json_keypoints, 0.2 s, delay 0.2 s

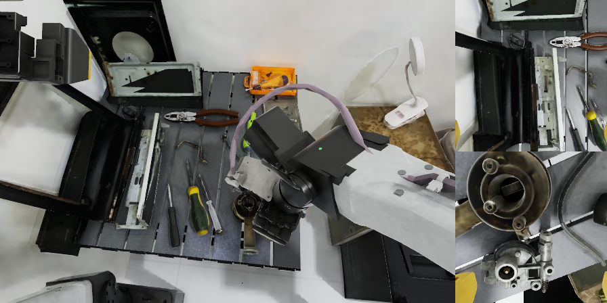R 203 -50 71, 11 11 -99, 93 -37 7, 81. L 281 281 322, 48 2 -88, 2 -100 -1, 94. Camera 55 2 558, 46 10 -88, 11 -99 -6
{"right": {"points": [189.8, -63.0, 189.1, 156.7, -31.9, 67.2, 250.0, -68.7, 73.9]}, "left": {"points": [223.2, 279.4, 426.9, 282.1, 224.4, 321.3, 279.4, 338.3, 321.9]}}

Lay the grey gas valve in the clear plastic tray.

{"right": {"points": [178.4, -63.0, 194.1, 149.6, -26.4, 72.6, 242.2, -65.2, 80.7]}, "left": {"points": [223.2, 279.4, 427.1, 282.2, 224.4, 321.6, 279.5, 338.3, 322.2]}}
